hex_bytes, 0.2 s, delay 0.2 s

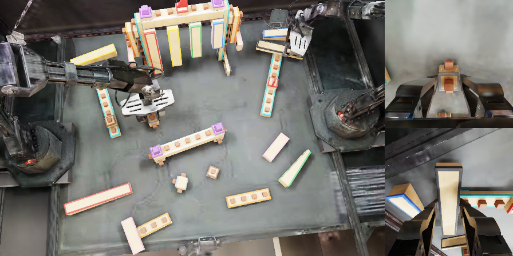R 300 869 575, -25 97 7, -26 0 -97, 31. L -139 887 335, -1 100 -2, 96 1 27, 31. Camera 910, -1 95 32, 100 1 0

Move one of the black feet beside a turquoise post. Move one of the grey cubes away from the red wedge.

8117FF8177FD807806FFF7FA805800800800800FFF
